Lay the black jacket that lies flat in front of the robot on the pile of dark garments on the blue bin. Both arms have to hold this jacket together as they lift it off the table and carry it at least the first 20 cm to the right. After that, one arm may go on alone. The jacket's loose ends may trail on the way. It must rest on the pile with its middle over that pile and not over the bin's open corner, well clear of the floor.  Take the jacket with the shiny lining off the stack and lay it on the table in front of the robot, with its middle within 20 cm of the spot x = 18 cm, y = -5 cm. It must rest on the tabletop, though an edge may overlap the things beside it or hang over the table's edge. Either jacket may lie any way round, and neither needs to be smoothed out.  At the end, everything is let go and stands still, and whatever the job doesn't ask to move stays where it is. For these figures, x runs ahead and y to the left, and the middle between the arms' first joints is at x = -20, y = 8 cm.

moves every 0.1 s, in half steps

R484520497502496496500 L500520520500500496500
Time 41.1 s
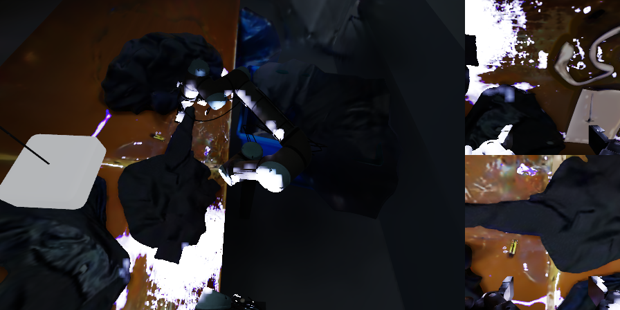C558 R435717438455589502495499400088 L423715221453588504493501400087

R467540493501492494500 L498542542499502492500
R433580486503486486500 L497582581499504486500
R406614480504480482500 L495616615496506480500
R384640476504474476500 L496642641496506476500
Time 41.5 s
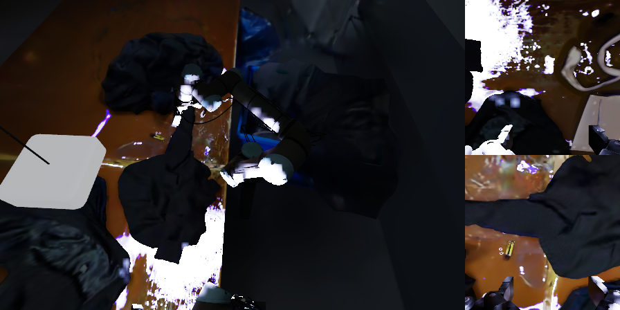C558 R430723437458591501499500400088 L422721227456590504492501400087

R371658473506472473500 L495658657496506472500
R365666469506470471500 L496666665496506472500
R363670467506470471500 L496670669496508470500
R363672467508470471500 L496670671496508470500
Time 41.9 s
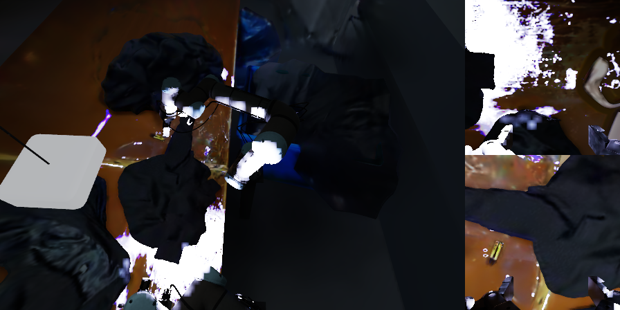C558 R414742434469595498511502401088 L421740246467594504490500401087

R361670467508470471500 L496672671496508470500
R361670467508468471500 L496672671496508470500
R359670470508468471500 L496672671494508470500
R359672470506468471500 L498672671494508470500
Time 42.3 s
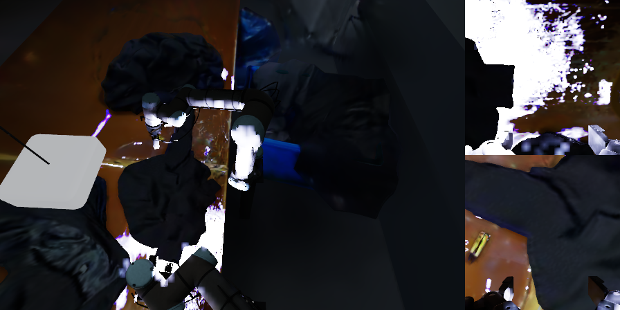C558 R398762431481598498524503403088 L420760266479598503486500401087

R361672469506468471500 L498674671496508470500
R365676471506468471500 L498678667495508468500
R371680471507466469500 L497678663495508466500
R394676477506474477500 L497678639496506474500
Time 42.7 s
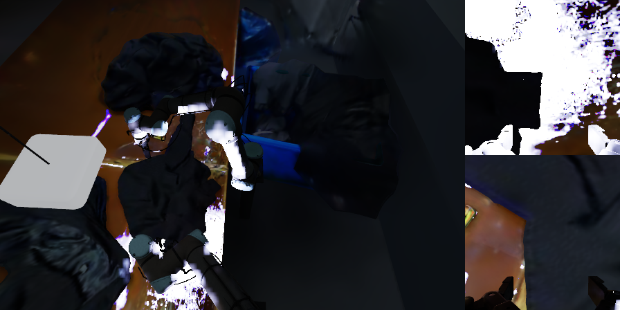C558 R379785427495600499538501408088 L420784289494600501483500402087

R414672481505482484500 L497676615497504482500
R443654487503490492500 L498660578499502490500
R465636491502494496500 L500642548
R481608494 L500614524
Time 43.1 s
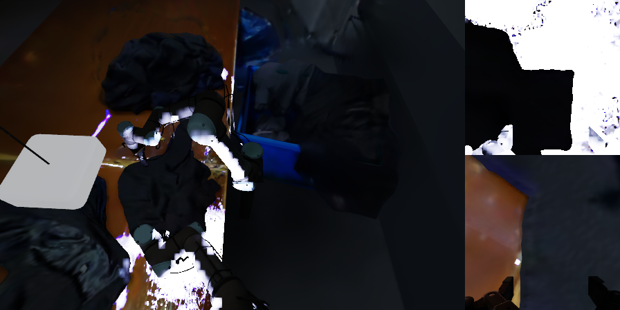C558 R371804425500600500544500410088 L419803300499600500481500402087

R492584497 L501590512
R498558498 L502560504
R500536498 L502538502
R500520498 L502522500
